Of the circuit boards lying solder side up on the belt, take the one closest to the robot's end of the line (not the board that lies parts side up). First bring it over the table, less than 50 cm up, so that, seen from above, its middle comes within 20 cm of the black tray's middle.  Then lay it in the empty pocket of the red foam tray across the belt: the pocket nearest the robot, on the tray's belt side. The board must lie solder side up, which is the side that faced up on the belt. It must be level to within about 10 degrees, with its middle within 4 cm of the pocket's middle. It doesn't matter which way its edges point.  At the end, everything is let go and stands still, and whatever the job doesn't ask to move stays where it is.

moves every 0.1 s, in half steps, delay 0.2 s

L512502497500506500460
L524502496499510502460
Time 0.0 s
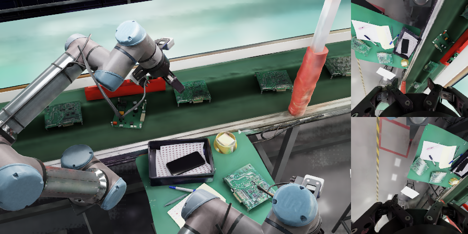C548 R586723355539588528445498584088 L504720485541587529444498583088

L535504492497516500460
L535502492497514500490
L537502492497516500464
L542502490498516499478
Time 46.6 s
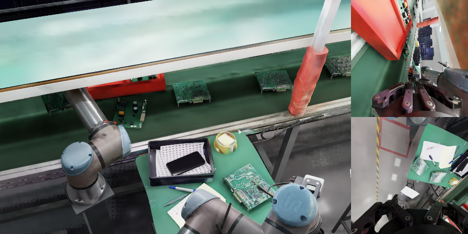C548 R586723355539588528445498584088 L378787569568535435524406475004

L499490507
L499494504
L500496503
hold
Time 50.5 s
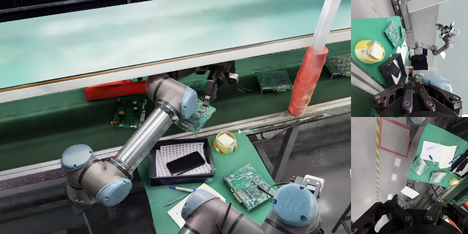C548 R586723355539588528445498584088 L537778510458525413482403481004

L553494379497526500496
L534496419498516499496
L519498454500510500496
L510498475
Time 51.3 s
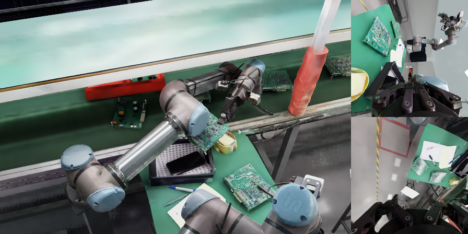C548 R586723355539588528445498584088 L546777490445524420480403485004

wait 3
L498500509500496500496
L495502532500488500496
L488506567503474500496
L477512612503456500496
L462516656506438499496
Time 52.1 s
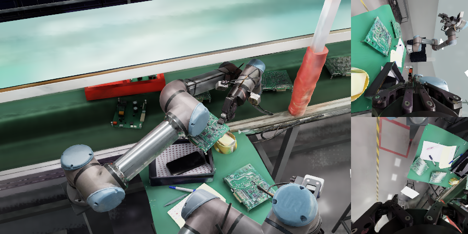C548 R586723355539588528445498584088 L546777491447524418480403484004

L443520703507420501496
L419520745509404502496
L431514698507422501496
L405516724507412501496
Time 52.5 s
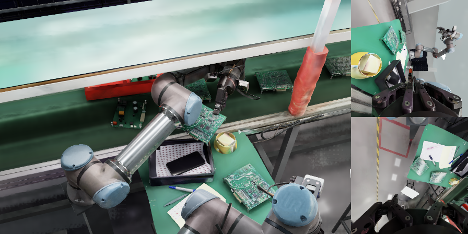C548 R586723355539588528445498584088 L541779511471526408486404477004

L375516749507402501496
L394512702506420499496
L357514734506408502496
L388508672504432501496
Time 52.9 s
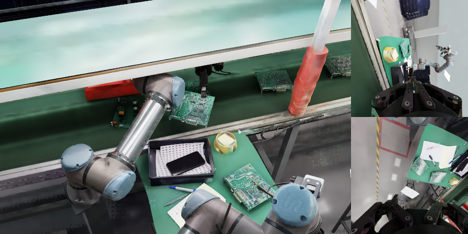C548 R586723355539588528445498584088 L530782539507528404496404471004

L345510706504416501496
L377506657503436500496
L327508694503418500496
L361504648503436500496
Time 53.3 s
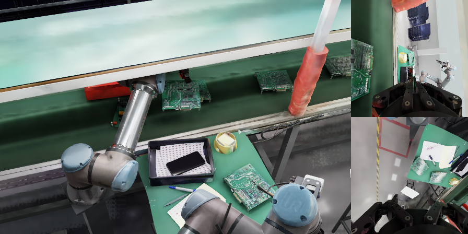C548 R586723355539588528445498584088 L514783562537530412506405470004

L305504682503418500496
L344502637502436501496
L288502663501420498496
L332500624500438500496
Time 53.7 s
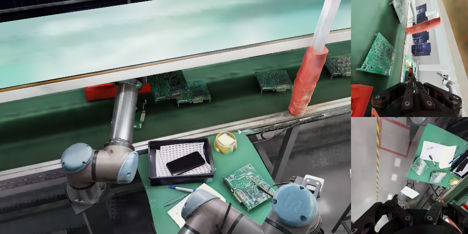C548 R586723355539588528445498584088 L495784583561531427515405473004

L277500641501424498496
L325498606501442498496
L274498619501428498496
L233496619502420497496
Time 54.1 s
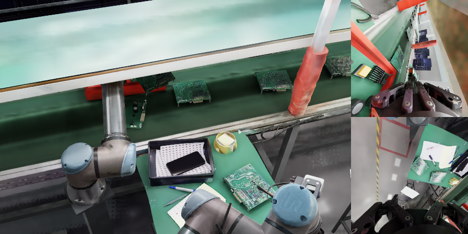C548 R586723355539588528445498584088 L472785599580531448522405478004

L279496594501434498496
L252496589502430497496
L251494575502430497496
L303494555502446497496
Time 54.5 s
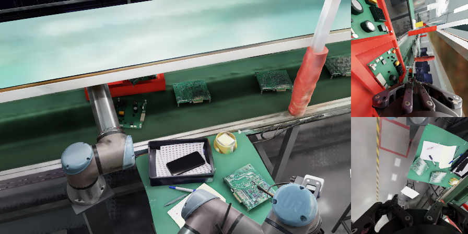C548 R586723355539588528445498584088 L444785612592530473527405485004

L306492544502448497496
L331492532502456497496
L362494522501464498496
L402494514501474498496
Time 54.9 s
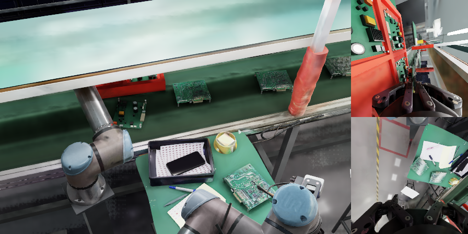C548 R586723355539588528445498584088 L419785619596529496528404491004

L440496508500484500496
L468496505500492500496
L483496502
L492496501
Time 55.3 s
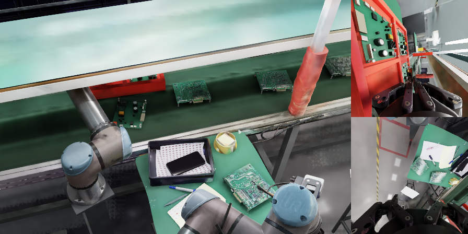C548 R586723355539588528445498584088 L408784620596528505528404494004

L494496501
hold
hold
hold
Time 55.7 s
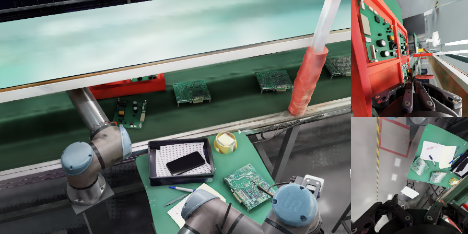C548 R586723355539588528445498584088 L407784621596528506529404494004

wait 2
L498510496500494497496
L495520491501486493496
L490530487500480490496
L487536484499476489496
L487538484499474489496
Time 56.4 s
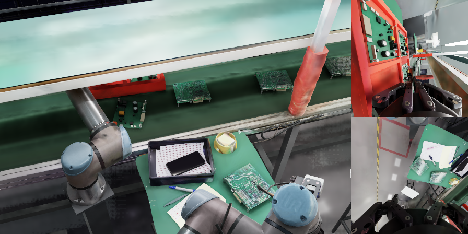C548 R586723355539588528445498584088 L406785620596527509527404495004

L488540483499474489496
L490538484499476489496
L490536484499478489496
L490534487499480492496
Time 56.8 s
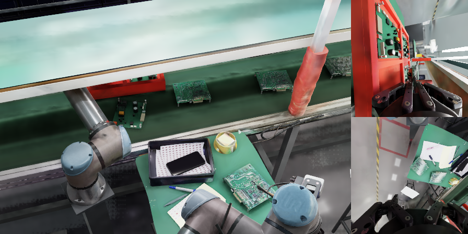C548 R586723355539588528445498584088 L405790618596522520523403498004

L492532488501482493496
L493530489499484494496
L495528491501486496496
L496524492500488497496
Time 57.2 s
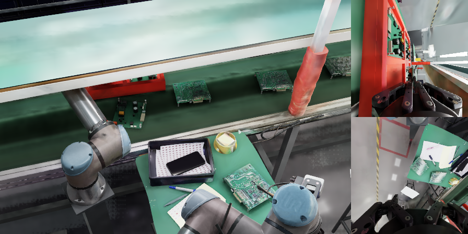C548 R586723355539588528445498584088 L403793617594519527519402500004

L497520495500490497496
L498520496500494500496
L500518497499496502496
L501518498499496504496
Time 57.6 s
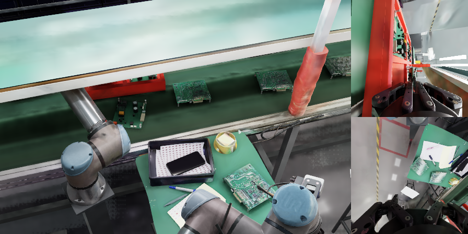C548 R586723355539588528445498584088 L403796616593517532518402501004

L502518497
L502518497
L503516500499498504496
L503514500499500504496
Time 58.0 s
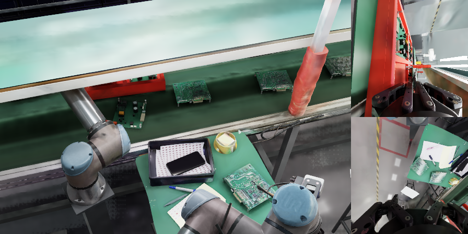C548 R586723355539588528445498584088 L403798616592519533520402501004

L503512500
L503506500497504507514
L502500497495508509511
L501502496491518518521
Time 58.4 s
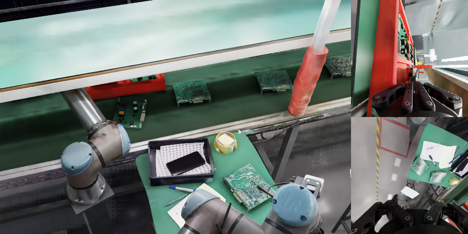C548 R586723355539588528445498584088 L403799616592521533521402502004

L501504493487528523521
L499504494487526523511
L499510494488524521514
L498512496491522518506
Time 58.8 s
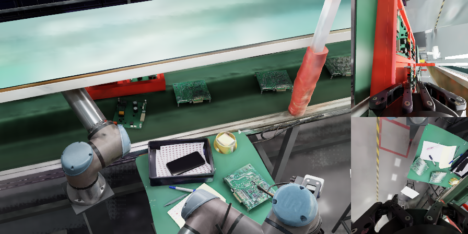C548 R586723355539588528445498584088 L403798615592529525529404503024

L498512496490522515505
L498514496490522515505
L498512496492518514500
L500510497494512511500
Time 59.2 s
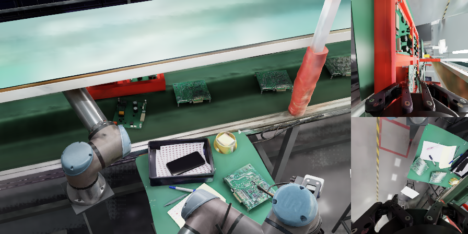C548 R586723355539588528445498584088 L402799615592536515536407504030

L501508498495508506500
L501508498
L501506498
L501506498
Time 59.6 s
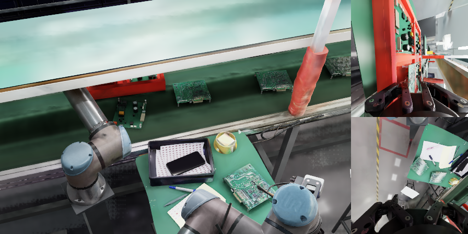C548 R586723355539588528445498584088 L402800615591541510540409504030

L501506498
L503504500
hold
hold
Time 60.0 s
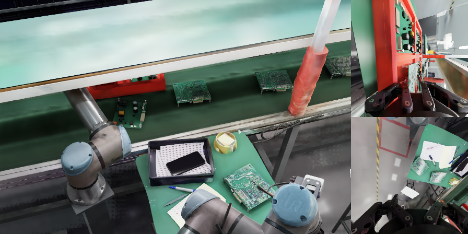C548 R586723355539588528445498584088 L402800615591541509541409504030

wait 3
L487500497
L477500494501502498500
L465498493
L455496489500504500500
L456496491
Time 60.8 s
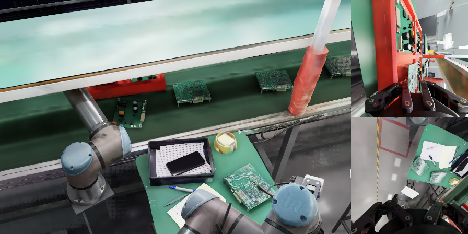C548 R586723355539588528445498584088 L401800614591540509540409504030

L452482490502508501500
L450470488502512501500
L437446486500520500522
L425426481500526500522
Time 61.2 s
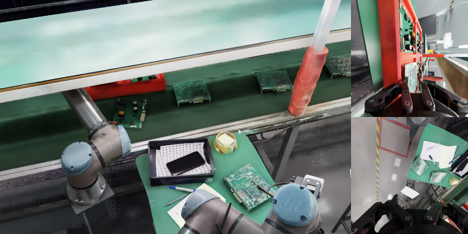C548 R586723355539588528445498584088 L396799613591541507540409503030

L420420475500522500540
L420420469500516500540
L439440474500510500540
L458462479500504500536
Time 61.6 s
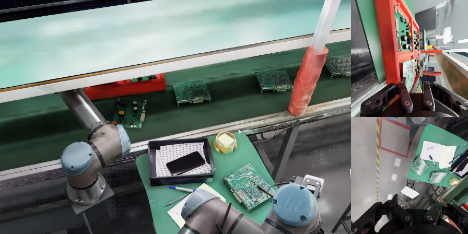C548 R586723355539588528445498584088 L387791611591541498541409499052

L476478488500502500523
L487490494500500500517
L493494497502500501507
L494494498
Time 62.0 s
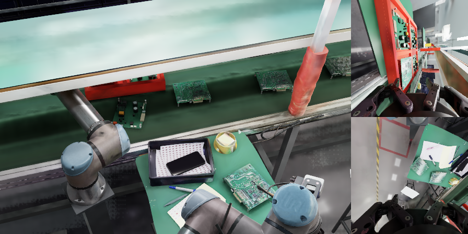C548 R586723355539588528445498584088 L383787609591540496540408499087

L497496498
L498496499
hold
hold
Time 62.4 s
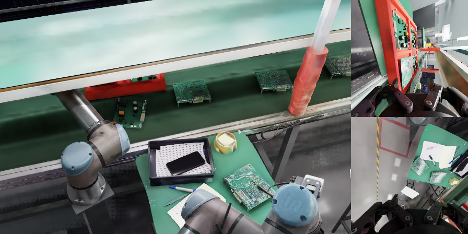C548 R586723355539588528445498584088 L382786609591541497541409498088

hold
hold
hold
hold
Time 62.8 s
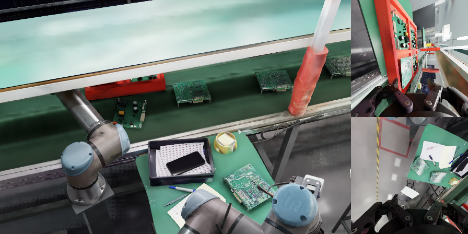C548 R586723355539588528445498584088 L382786609591541497541409498088

hold
hold
hold
hold
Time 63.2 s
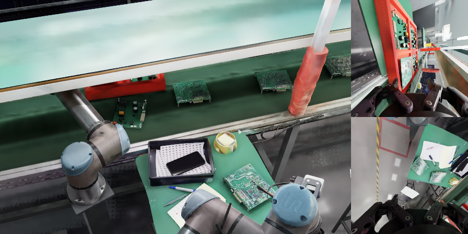C548 R586723355539588528445498584088 L382786609591541497541409498088

hold
hold
hold
hold
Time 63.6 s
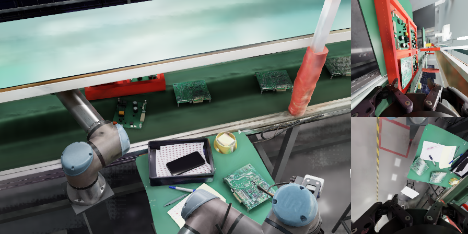C548 R586723355539588528445498584088 L382786609591541497541409498088

done
